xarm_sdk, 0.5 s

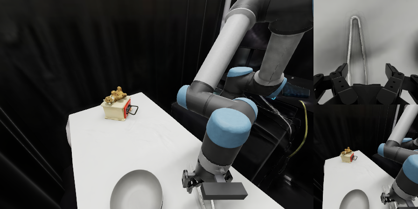R 579 273 82, 2 -2 -100, 85 -52 3, 72. Camera 797 370 549, -43 -72 -55, -85 53 -3
arm.set_servo_cartesian([579.2, 272.8, 82.4, 178.3, 0.1, 58.6])
arm.set_gripper_position(719)

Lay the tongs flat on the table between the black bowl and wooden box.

arm.set_servo_cartesian([558.0, 278.2, 64.7, 179.9, 0.1, 60.1])
arm.set_gripper_position(717)
